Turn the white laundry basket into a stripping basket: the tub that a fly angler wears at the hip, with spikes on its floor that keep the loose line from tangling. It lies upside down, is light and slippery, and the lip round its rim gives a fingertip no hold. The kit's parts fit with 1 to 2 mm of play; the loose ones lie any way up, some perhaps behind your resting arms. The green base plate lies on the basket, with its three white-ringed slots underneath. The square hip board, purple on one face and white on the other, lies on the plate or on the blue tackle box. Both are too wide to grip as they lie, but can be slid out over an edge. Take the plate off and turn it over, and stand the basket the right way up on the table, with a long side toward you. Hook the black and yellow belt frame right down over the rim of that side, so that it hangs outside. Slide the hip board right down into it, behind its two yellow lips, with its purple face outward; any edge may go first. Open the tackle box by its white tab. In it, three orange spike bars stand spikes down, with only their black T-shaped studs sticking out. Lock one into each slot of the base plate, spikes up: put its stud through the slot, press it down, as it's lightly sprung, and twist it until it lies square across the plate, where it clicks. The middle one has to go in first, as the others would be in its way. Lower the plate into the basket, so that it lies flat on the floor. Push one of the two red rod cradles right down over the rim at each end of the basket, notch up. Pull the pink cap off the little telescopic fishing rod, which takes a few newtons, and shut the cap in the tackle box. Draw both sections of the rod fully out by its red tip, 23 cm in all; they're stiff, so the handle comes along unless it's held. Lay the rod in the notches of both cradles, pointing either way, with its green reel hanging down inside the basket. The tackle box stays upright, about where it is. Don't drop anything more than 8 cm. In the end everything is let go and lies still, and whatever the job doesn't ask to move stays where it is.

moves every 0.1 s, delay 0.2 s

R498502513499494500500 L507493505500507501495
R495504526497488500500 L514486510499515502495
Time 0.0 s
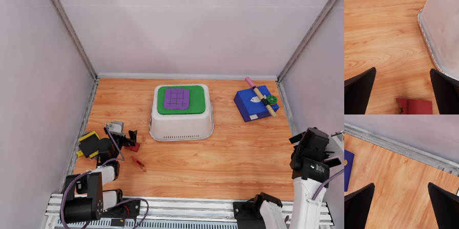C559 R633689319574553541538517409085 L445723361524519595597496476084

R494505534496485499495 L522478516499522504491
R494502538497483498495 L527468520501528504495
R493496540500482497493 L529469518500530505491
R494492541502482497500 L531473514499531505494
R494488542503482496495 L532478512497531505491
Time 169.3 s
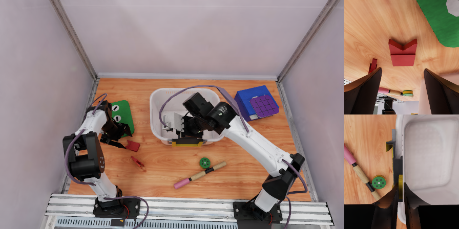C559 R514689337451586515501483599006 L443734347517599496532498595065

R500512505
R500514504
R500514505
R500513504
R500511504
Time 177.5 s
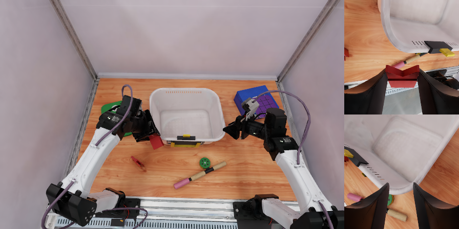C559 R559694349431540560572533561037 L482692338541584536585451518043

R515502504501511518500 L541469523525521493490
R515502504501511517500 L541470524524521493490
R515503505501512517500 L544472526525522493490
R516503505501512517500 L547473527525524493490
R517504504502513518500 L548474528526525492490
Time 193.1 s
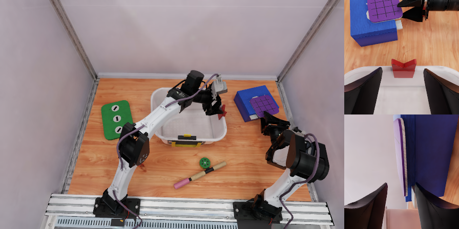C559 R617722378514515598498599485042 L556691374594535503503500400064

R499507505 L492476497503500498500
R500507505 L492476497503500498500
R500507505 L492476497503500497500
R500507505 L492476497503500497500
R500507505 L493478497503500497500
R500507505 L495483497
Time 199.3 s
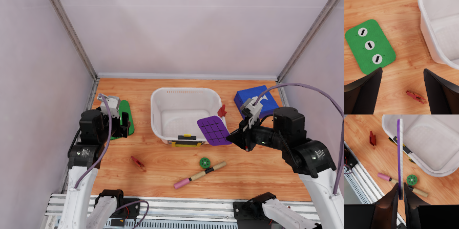C559 R548663322429551548565522573006 L448678347522549584597498476064

R486507492505487484495 L456513492491483503500
R486509494505487484495 L456511493492483503500
R485510495506486484495 L458508493493485503500
R485511495506485483495 L474505497494491503500
R484511496506485483495 L486503500496495502500
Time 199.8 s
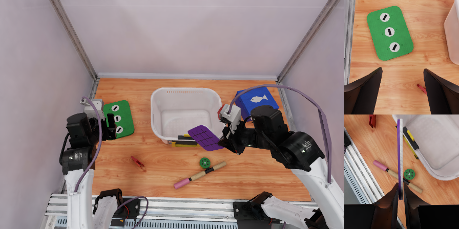C559 R540666319432564537554508584006 L433681344503554584600498497064

R483512497506484483495 L495503503496499501500
R484514498506484484495 L496504503496499501500
R484517500506483483495 L497504504496499501500
R483517501506482482495 L497504504497500501500
R481519503506481481495 L497503505497499501500
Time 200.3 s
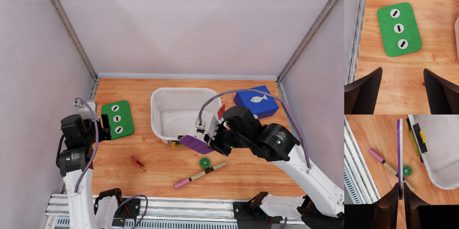C559 R532671317441576527536495593006 L428681342498555584600499503064

R481521504506481481495 L497503505497499501500
R490516502504486486495 L497503505497499501500
R495512507504488489495 L497504505497499501500
R499507510503490492495 L496503505497499501500
R497505513503491493495 L496503505497499501500
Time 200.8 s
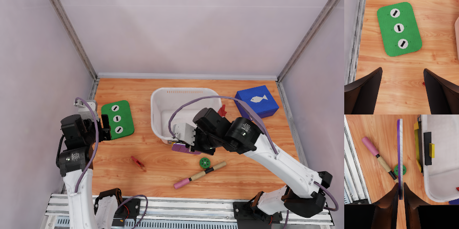C559 R523680319453586519514486598006 L428681342498555584600500503064

R498506511502493494495 L496503505497499501500
R502505510501495496495 L497503505497499501500
R506502510501497498495 L497503505497499501500
R506499510 L497504504497499501500
R505499511 L496504504497499501500
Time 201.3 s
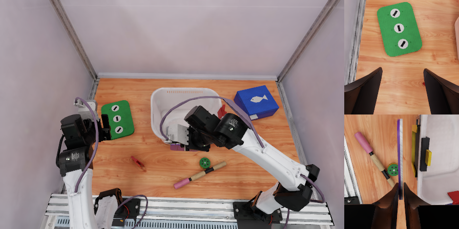C559 R520682322458589518505483598006 L428680342498555584600500503064

R503499510 L496504504497499501500
R502500510 L496504504497499501500
R502500507 L497504504497499501500
R502499503 L497504504497499500500
R501498500 L497504503497499500500
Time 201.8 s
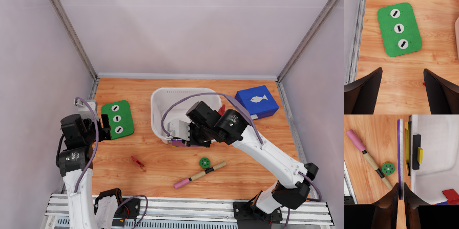C559 R522683327459589520506481598006 L428680342498555584600500503064

R501498499498497501495 L497503502
R501499499 L498502502
R501499498 L498503502
R502500498 L498503502
R502500498 L498503502
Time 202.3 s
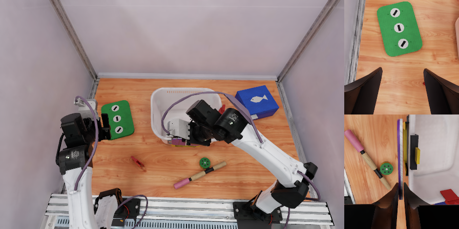C559 R521682328459589520505480598006 L428681343498556583600500503064

R502500498 L498503502
R502499498 L498503502
R502499498 L498503502
R502499498 L498503502
R502500498 L498503502
R503500498 L499502501
R502500498
R502500498
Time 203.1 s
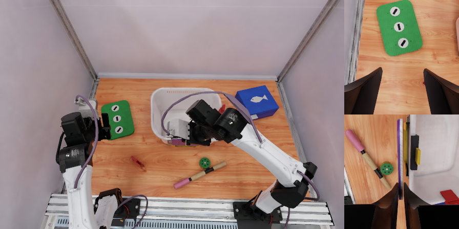C559 R521682328459589519504481598006 L428682343498557582600500502064

R502500498 L498499500
R502500498 L498499500
R502500498 L498499500
R502500498
R502500498
R502500498
R502500498
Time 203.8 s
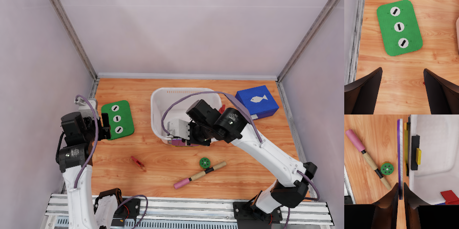C559 R521682327458589519504481598006 L428681343498557582600500503064

R501500499
hold
hold
hold
hold
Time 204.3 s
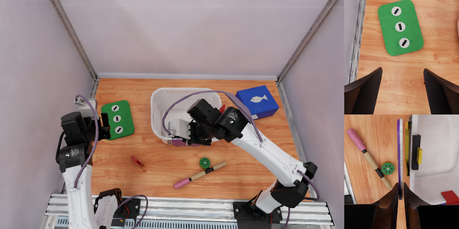C559 R522682327458589517503483598006 L427681343497557582600500503064

hold
R501497502
R501496505
R501495506
R501496507
R501498508
R501499507
R500499508
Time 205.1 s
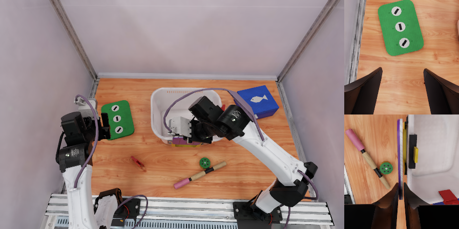C559 R522681329457589518503482598006 L427681343497557582600500503064

R500500508
R500501507
R499503507
R499506506
R499506506
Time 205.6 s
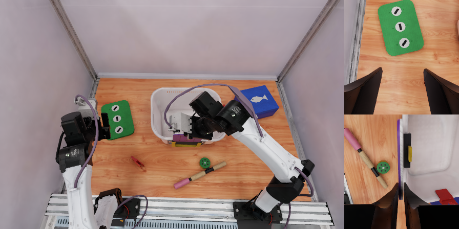C559 R523680332458589518504482598006 L427681343497557582600500503064

R498508505
R498510505
R498512505
R498515505
R497515505
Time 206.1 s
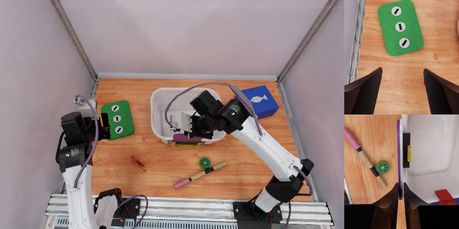C559 R523681333458589517503483598006 L427681343497557582600500503064

R496512505
R496510505
R497509505502500502495
R497509505502500502495
R498508505503500502495
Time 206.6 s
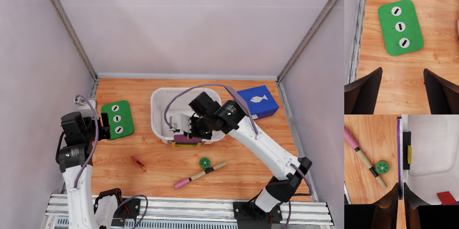C559 R523685334460590515503484599006 L427681343497557582600500503064

R498507504503500503495
R499506503503500503495
R499504503503500503495
R499503502503500503495
R499503502503500503495
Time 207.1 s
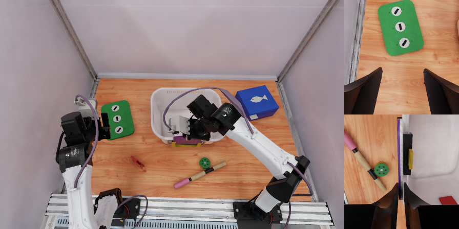C559 R523690335460591515502485599006 L427681343497557582600500503064

R499504503503500503495
R499504503503500503495
R499504503503500503495
R499504502503500503495
R499504502503500503495
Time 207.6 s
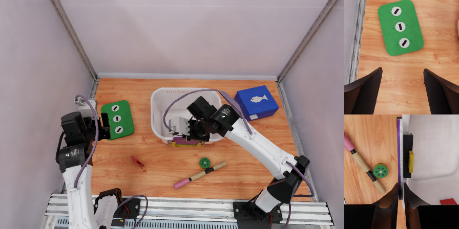C559 R523693335460590515502485599006 L427681343497557582600500503064

R499504502503500503495
R499504503503500503495
R499505503503500503495
R499504502503500503495
R499504502503500503495
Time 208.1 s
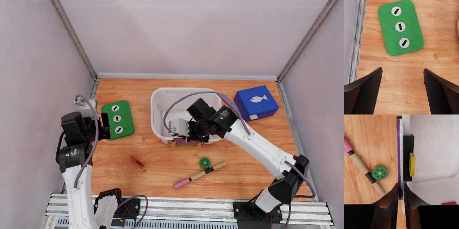C559 R523696336460590515502484599006 L427681343497557582600500503064

R499504502503500503495
R500504502503500503495
R500504502502500503495
R500505502502500503495
R500504502502500503495
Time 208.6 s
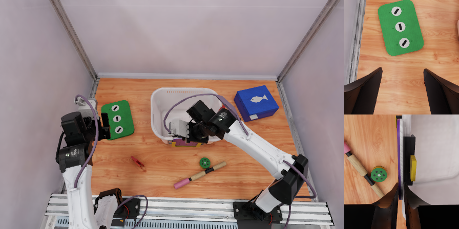C559 R523700336460590515502484599006 L427681343497557582600500503064

R501505500503500502495
R502506499503500502495
R502507499
R504509499
R505511498
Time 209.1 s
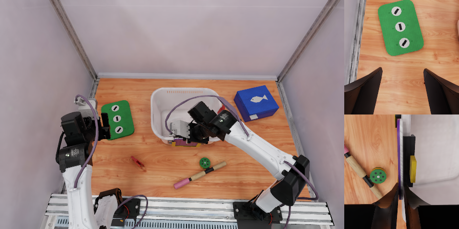C559 R523701336458589516503483599006 L427681343497557582600500503064

R505512497
R506514496
R507517495
R508518495
R500500500500500500495
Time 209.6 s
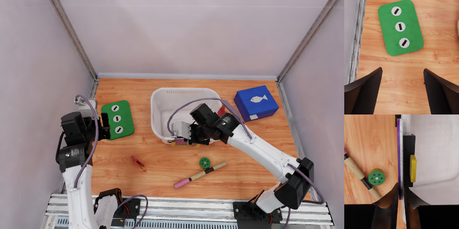C559 R523701336456588519503480598006 L427681343497557582600500503064

R500500500500500500495
hold
hold
hold
R500500500500500500514
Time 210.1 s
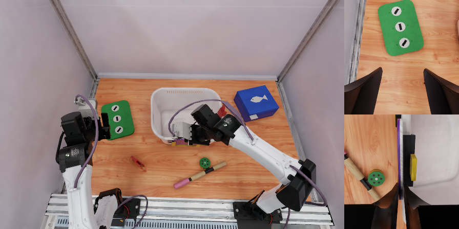C559 R524701336455587520503479598006 L427681343497557582600500503064

R500500500500500500512
R500500500500500500511
hold
hold
hold
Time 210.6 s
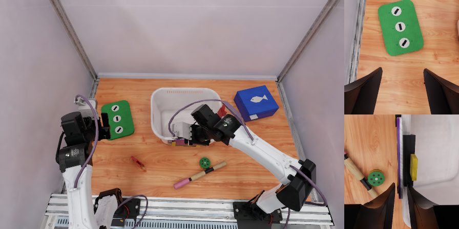C559 R524701336455587520503479598017 L427681343497557582600500503064

R503489499
R506479498
R509469496
R511465494
R514466492
R516466490
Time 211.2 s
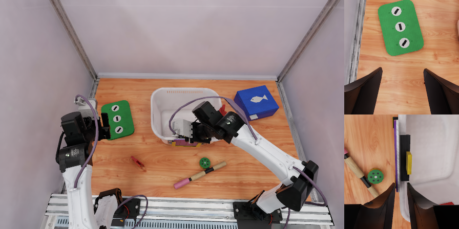C559 R524695336454586521503478597017 L427681343497557582600500503064

R521477493499502500500
R525489495499505502500
R533504500501509505500
R538510503503511509500
R539513508506513513496
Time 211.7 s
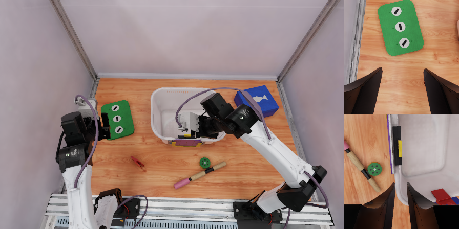C559 R529684336453585523507477597017 L427681343497557582600500503064

R535511515509514516500
R521506516509511515500
R519507517510511516500
R520509519510511516500
R519511515508510515500
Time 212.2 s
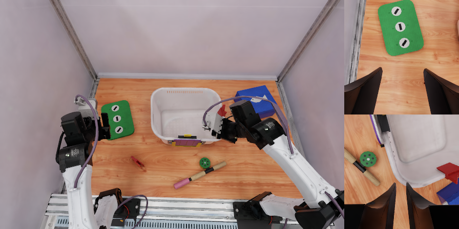C559 R548690338449578536527474593014 L427681343497557582600500503064

R523509517509512515500
R522508518510512516500
R518510514509510515500
R523511515509511515495
R524510517510511516495
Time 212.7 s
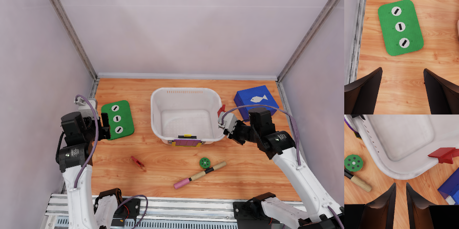C559 R559696342446567551545472585014 L427681343497557582600500503064

R520509515509510515500
R523511516509511515500
R523510517511511516500
R520509515510509514500
R524511515510510514500
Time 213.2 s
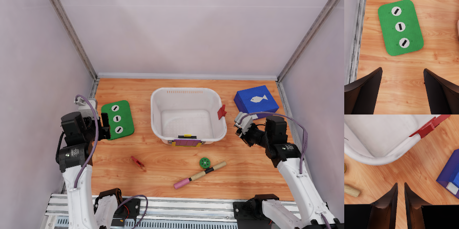C559 R571703346447555564562474574009 L427681343497557582600500503064

R525509517512510515500
R521509515511509514500
R525512515510510514500
R525511517511510514500
R522511515510509513500
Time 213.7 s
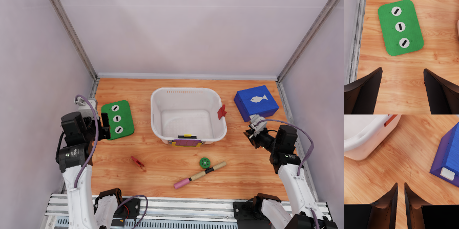C559 R584710350453542577578479559009 L427681343497557582600500503064

R526514515510511514492
R528511516512511514492
R525508514512509512500
R525507513511510511500
R521500513512509509500
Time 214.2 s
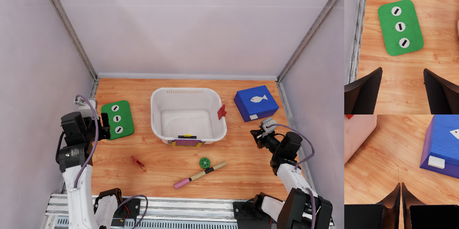C559 R596719355460530586588488545000 L427681343497557582600500503064

R518500512512508509500
R517501508510507508500
R511498505509505506500
R508494504509504504500
R506495502508504504500
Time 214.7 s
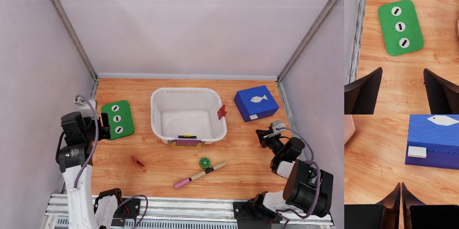C559 R605724359468520593594496533000 L427681343497557582600500503064

R505499501506504504500
R505502499504504505500
R506501499504504504500
R506502499503504504500
R505502499503504504500
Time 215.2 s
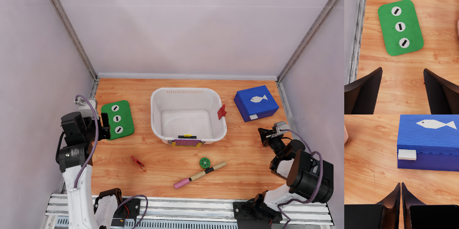C559 R608725361471513595595497530000 L427681343497557582600500503064

R503501498502503503500
R501499497502503502500
R500498497502502502500
R499499497502502502500
R500500496
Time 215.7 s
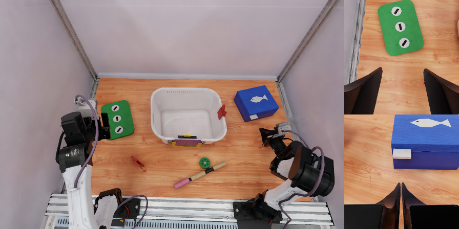C559 R610725362473511596596499527000 L427681343497557582600500503064

R499501496
R499501496
R499501496
R499502495
R499502495
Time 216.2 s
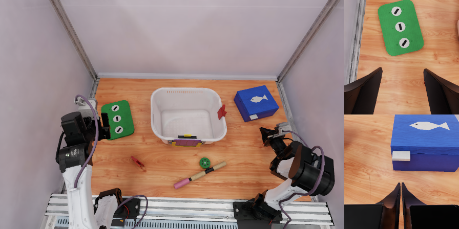C559 R610725362473509596596498527000 L427681343497557582600500503064

R498502495
R498502495
R498502495
R499502495
R499502495
R498502495
R498502495
R498502495
R499502495
R498502495
R499502496
R499501497
R500501497
R500502497
R500502497
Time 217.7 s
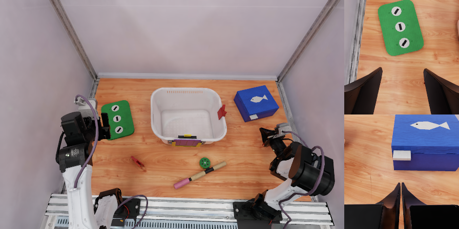C559 R610725362473509596596499527000 L427681343497557582600500503064

R497509506
R495516514
R495523523499503501500
R494520531501503500500
R497509535505504498500
R499504535506504498500
R499499531506504499500
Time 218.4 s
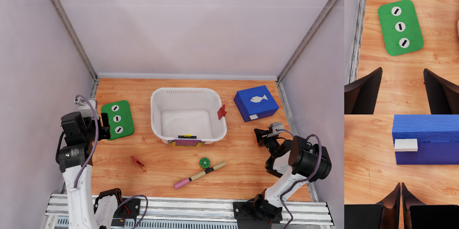C559 R607735366472514595596503528000 L427681343497557582600500503064

R499495529506504499500
R498489525505504499500
R498485523504503500500
R499473517503503500500
R500463512502503501500
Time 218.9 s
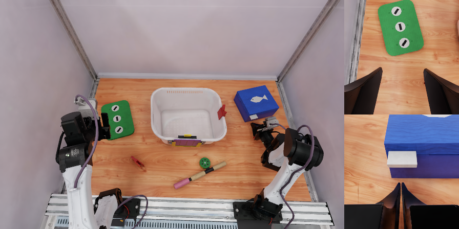C559 R606737376474511596596501527000 L427681343497557582600500503064

R500452509502503501500
R499445510503502501500
R497450513
R496452516502501501500
R495452520
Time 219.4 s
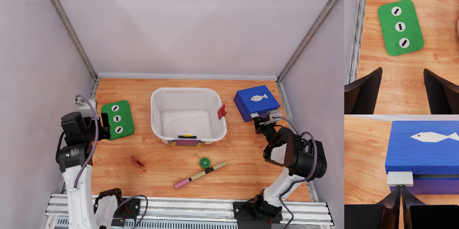C559 R606725379475509596597500525000 L427681343497557582600500503064

R494451522503502501500
R493452525503502502500
R492453526503502502500
R492456528502502502500
R491457530502502502500
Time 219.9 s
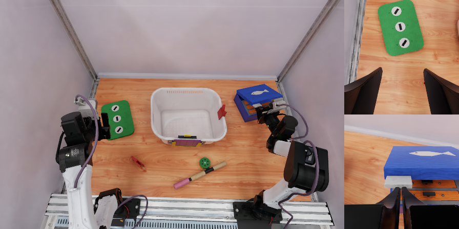C559 R604710387474507596597499526000 L427681343497557582600500503064

R491458532503502501500
R490460534503502501500
R490467536503502502500
R490474539502503502500
R490482538501503502500
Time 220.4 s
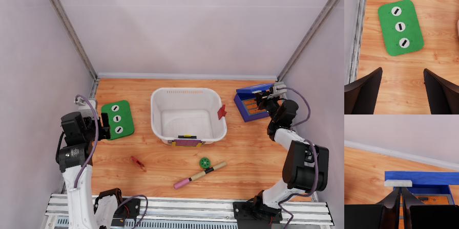C559 R602696398474504596596498526000 L427681343497557582600500503064

R490486537500503502500
R491490533500503502500
R492493529500503502500
R493496527500503503500
R493497526500503503500
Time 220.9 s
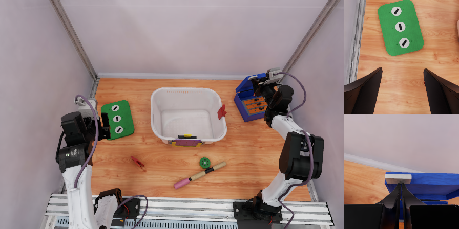C559 R598689412474501596596498527000 L427681343497557582600500503064

R495497520500502502500
R495497518
R494495516
R494493517502502502500
R494493514502502502500
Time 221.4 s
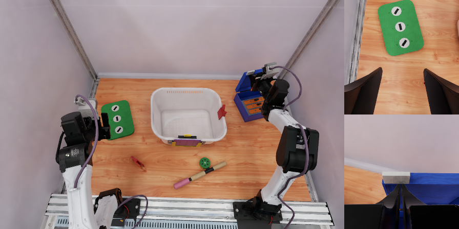C559 R597690419474502597597499526000 L427681343497557582600500503064

R494493512502502502500
R494493512502502501500
R494492513502502501500
R494492514502502501500
R494492514502502501500
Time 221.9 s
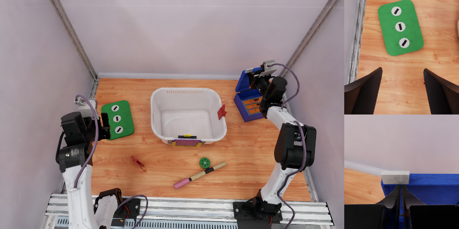C559 R596691423474502597597500526000 L427681343497557582600500503064

R495492511502502501500
R496492508502502501500
R496492505
R496492505
R497492504
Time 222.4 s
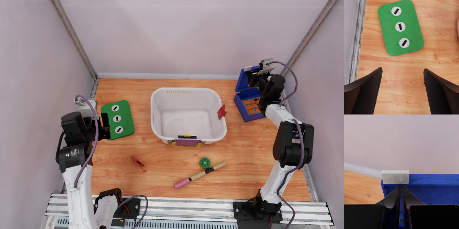C559 R595691426475502597597500525000 L427681343497557582600500503064

R497492503
R497492503
R497492503
R497492503
R497492503
R497492503
R497492502
R498493501
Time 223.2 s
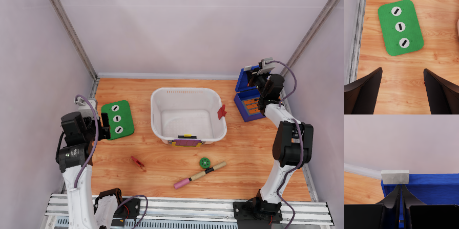C559 R595691426476502597597500524000 L427681343497557582600500503064

R498492501
R498492500
R498492500
R498492500
R498492500
R498492500
R498492500
R498493500
R498493500
R498493500
R499493500
R499493500
R500494500
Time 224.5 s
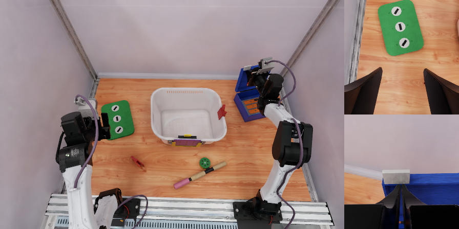C559 R595691427477502597597501523000 L427681343497557582600500503064

R500494500
R503495488
R507495475
R510497461
R515498450500500500500
R514497459
R519504469495501499514
R518516476490500498508
R518532477483500497512
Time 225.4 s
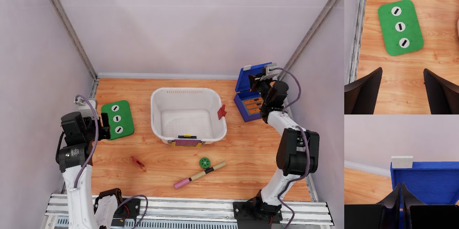C559 R596687416476498597597499524000 L427681343497557582600500503064

R519542475477500496500
R520547473474500495511
R521547472473500494507
R522543472474500494512
R522537472475500494508
